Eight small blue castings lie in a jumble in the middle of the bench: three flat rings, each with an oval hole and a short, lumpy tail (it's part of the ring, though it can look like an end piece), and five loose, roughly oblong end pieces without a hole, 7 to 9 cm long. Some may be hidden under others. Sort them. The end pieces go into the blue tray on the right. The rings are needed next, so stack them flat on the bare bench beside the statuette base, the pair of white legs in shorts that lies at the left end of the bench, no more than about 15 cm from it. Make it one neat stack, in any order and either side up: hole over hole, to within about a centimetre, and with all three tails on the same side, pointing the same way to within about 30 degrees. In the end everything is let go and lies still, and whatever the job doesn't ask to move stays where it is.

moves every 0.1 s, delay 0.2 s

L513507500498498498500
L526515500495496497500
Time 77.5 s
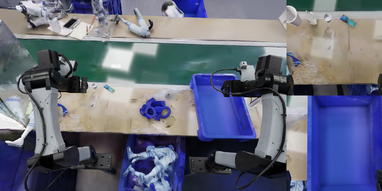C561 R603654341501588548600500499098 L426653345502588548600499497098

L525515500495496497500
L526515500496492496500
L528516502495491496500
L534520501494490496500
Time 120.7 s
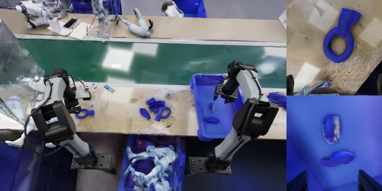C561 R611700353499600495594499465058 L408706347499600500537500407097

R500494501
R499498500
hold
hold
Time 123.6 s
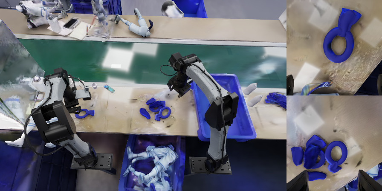C561 R544695360496600496566500425058 L408706347499600500537500407097

R456523504494513499500
R464523500494511498500
R469528500494511498500
R474528500494511498500
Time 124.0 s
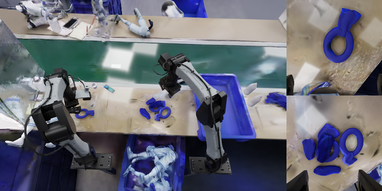C561 R533698361495600495559499419058 L408706347499600500537500407097

R475530500494510498500
R477530498494508498500
R480528497494507498500
R484524497495506498500
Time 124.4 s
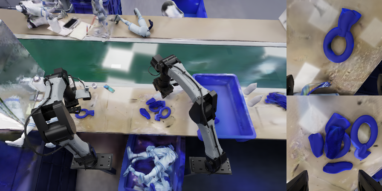C561 R526702362495600494551498414058 L408706347499600500537500407097

R489524496494504497500
R492525495494503497500
R494527495494501496500
R495528494494501496500
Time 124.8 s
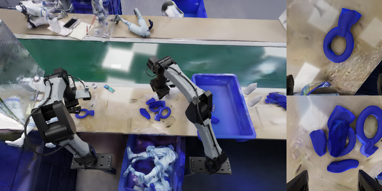C561 R523704363494600493547497412058 L408706347499600500537500407097

R495529493494500496500
R495528493494500496500
R496527492493500496500
R497526493494500496500
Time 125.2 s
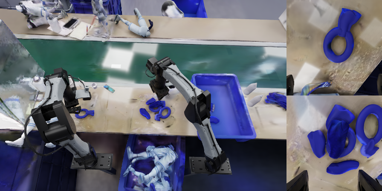C561 R523705362495600492547495412058 L408706347499600500537500407097

R497524494494500497500
R497522493495500497500
R497522493495500497500
R498520494495500497500
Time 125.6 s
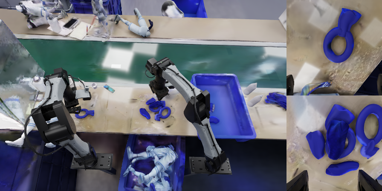C561 R523707362496599491547494412058 L408706347499600500537500407097

R499515496496500498500
R500507498
hold
hold
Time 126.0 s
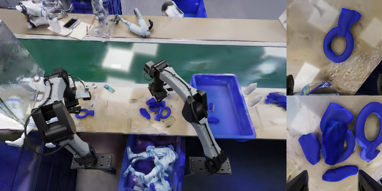C561 R522712361499599486547489412058 L408706347499600500537500407097

hold
R500506499502501498500
R500511498504501497500
R500510497505501496500
R501500498507500497500
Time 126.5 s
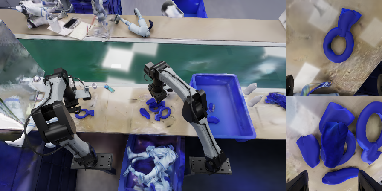C561 R522717360500599485546487412058 L408706347499600500537500407097

R502490503509500498500
R502486504509501499500
R502485505509501499500
R502487505509501498500
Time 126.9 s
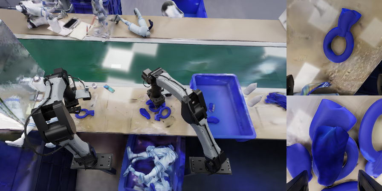C561 R522723358503599487545487412058 L408706347499600500537500407097

R501488505509500498500
R501485505508500499500
R501482506507500500500
R501479507507500501500
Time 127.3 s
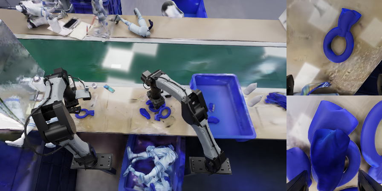C561 R522726357506599489545488411058 L408706347499600500537500407097

R501479507507500501500
R501479507507500501500
R500480507506500501500
R500483506505500501500
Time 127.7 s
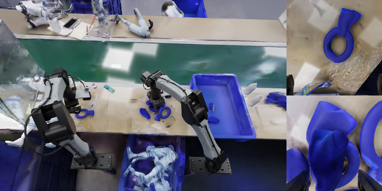C561 R522725357506599491544489411058 L408706347499600500537500407097

R500490504503500501500
R500495503
R499498502
R499499501
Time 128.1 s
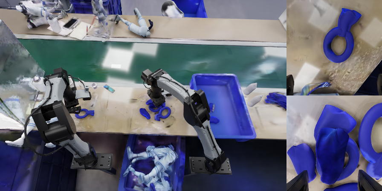C561 R522721359505600495544493411058 L408706347499600500537500407097

R499499501
R499499501
R499499501
R499499501
hold
R499499501
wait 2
R500504501
R500509500
R501512499
R503515496
R505517493497500498500
R505517493497500498500
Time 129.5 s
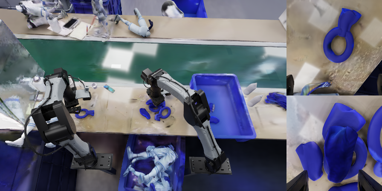C561 R521722360503600498545497411058 L408706347499600500537500407097

R506518493497500498500
R506516492497500498500
R506513492497500497500
R506510493497500498500
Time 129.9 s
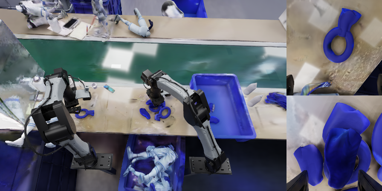C561 R521724360503600498545497411058 L408706347499600500537500407097

R505509493497500498500
R505509493497500498500
R505509493497500498500
R504507495
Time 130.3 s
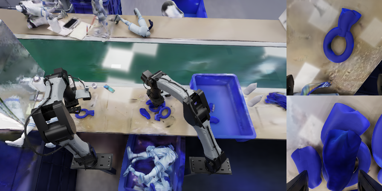C561 R521725360503600497545496411058 L408706347499600500537500407097

R502505497
R501503498
R501502499
hold
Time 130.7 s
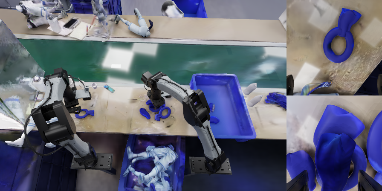C561 R522727359505600496544494411058 L408706347499600500537500407097

hold
hold
R500501500500500500460
R500501500500500500460
R500501500500500500463
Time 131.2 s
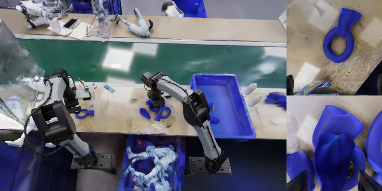C561 R522727359505600496544494411038 L408706347499600500537500407097

R500501500500500500469
R500501500500500500469
R500501500500500500469
R499495501
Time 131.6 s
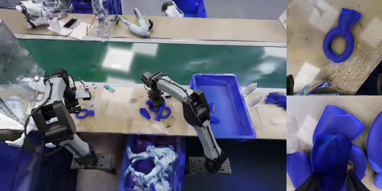C561 R522727359505600496544494411033 L408706347499600500537500407097

R498490502
R502475502
R505461504
R514447504
R521435504504499503490
R517446508505499504490
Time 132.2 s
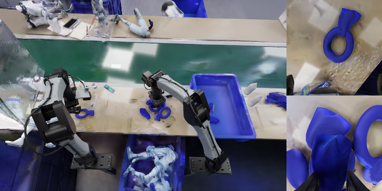C561 R525721356508599491544489411033 L408706347499600500537500407097

R508464512506499504490
R501484508504499502490
R500492504
R500493504
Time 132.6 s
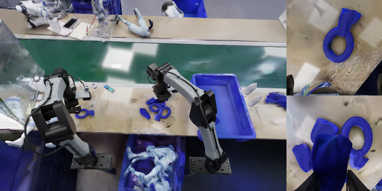C561 R529709357505600495544493411033 L408706347499600500537500407097

R500493504
R500494504
R501496503
R501498502
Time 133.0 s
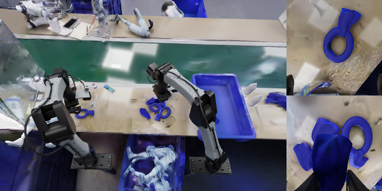C561 R528708358505600495545494411033 L408706347499600500537500407097

R501499501
hold
hold
hold
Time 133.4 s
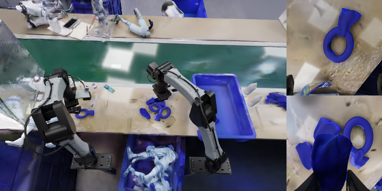C561 R528707358505600496545494411033 L408706347499600500537500407097

R514493503500503501490
R527485505500505501490
R533481505501507501490
R536478503501507501490
R537481500500506500490
R539486499499506500490
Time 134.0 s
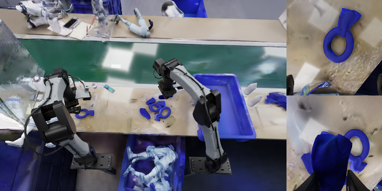C561 R538702362503600498538497408033 L408706347499600500537500407097

R529493498498505500490
R530495498498505499490
R533495498498505500490
R540493499498506500490
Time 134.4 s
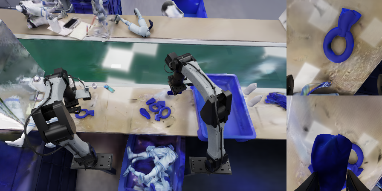C561 R549697364503600498531497405033 L408706347499600500537500407097

R532494498499505500490
R530496498499504500490
R532499498498504500490
R539500500498506500490
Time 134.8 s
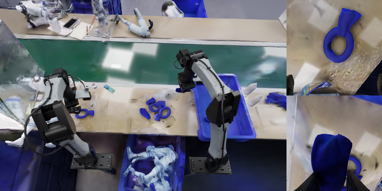C561 R560694367503600499524498403033 L408706347499600500537500407097

R532500498498505500490
R530501497498504501490
R532501497498504501490
R538502499498506501490
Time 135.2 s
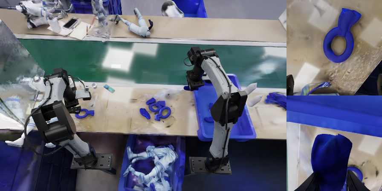C561 R572693369502600499516498401033 L408706347499600500537500407097

R529503498498504501490
R527506499499504501490
R529509501499504501490
R536513501498506501490
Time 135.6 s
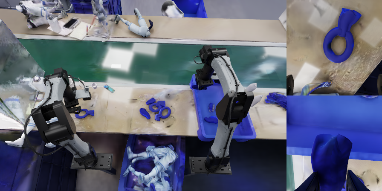C561 R584693370502600498509498400033 L408706347499600500537500407097

R528513501498505501490
R522524501498504502490
R519535503498504502490
R522544500496506502490
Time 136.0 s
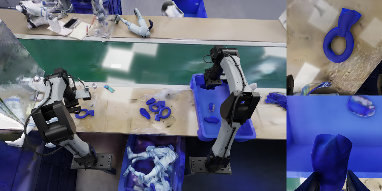C561 R596694372502600501502501400033 L408706347499600500537500407097

R516535497495505502490
R508541495495503503490
R502550496495502503490
R501559494494502503490
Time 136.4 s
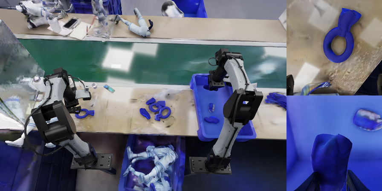C561 R603702374502600503496503400033 L408706347499600500537500407097

R500547492493501503490
R498549491493501503490
R496553492494500503490
R496550491494500503490
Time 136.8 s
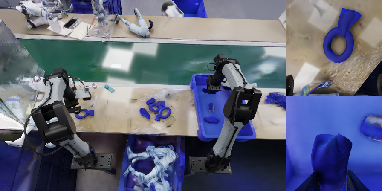C561 R604713375502600503495503400033 L408706347499600500537500407097

R495547488493500503490
R495542489494500503490
R495533490494500503524
R495527489494500503524
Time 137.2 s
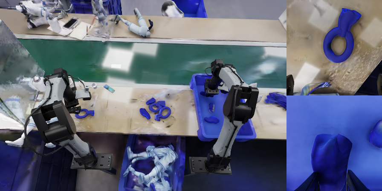C561 R604722375502600503495503400033 L408706347499600500537500407097

R495522490494500503520
R495520490495500503500
R496520491495500503500
R495520490495500503500
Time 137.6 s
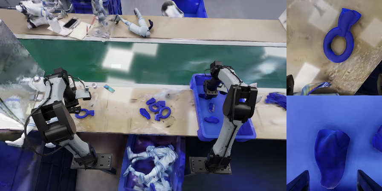C561 R604724375502600502495502400055 L408706347499600500537500407097

R496517492495500503500
R497495498497500502500
R499474504
R501447509
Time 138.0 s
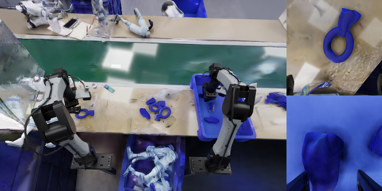C561 R603729372500600496495496400055 L408706347499600500537500407097

R502430515506500499500
R502421514507500499500
R502416513508500499500
R502438512509500499500
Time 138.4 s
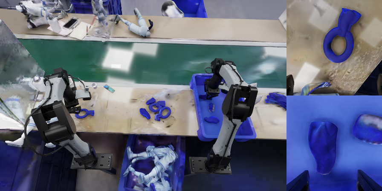C561 R603713371499600491495491401055 L408706347499600500537500407097

R502467511508500499500
R501487504503500499500
R501489502
R501489503503500499500
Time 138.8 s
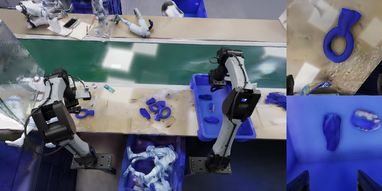C561 R603700374500600496495496400055 L408706347499600500537500407097

R501490503503500499500
R501491503
R500493502
R500495501
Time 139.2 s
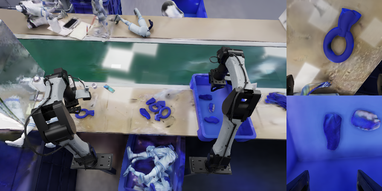C561 R604699374500600497495497400055 L408706347499600500537500407097

R500497500
R500497500
R500497500
R500497500
R500498500
R500498500
R500498500
R500498500
R500498500
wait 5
R500498500501484500500
R500498500501468501500
R500499500500455501500
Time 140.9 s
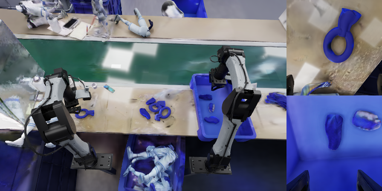C561 R604698375500600498497498400055 L408706347499600500537500407097

R500501499500448501500
R500501500500445501500
R500502499499443501500
R484501499499452501505
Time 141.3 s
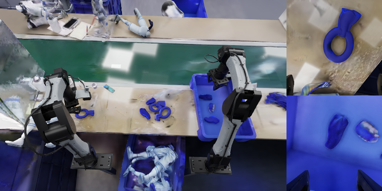C561 R604697375500600499541499409055 L408706347499600500537500407097

R470500499500461501505
R470500499500474501500
R462501496500477501505
R461505495499479502505
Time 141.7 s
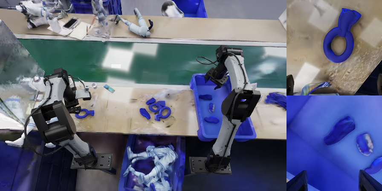C561 R598696375501600500575500434060 L408706347499600500537500407097

R463508495498481502500
R460508496498481502506
R458509496499481502506
R461508496499482502500
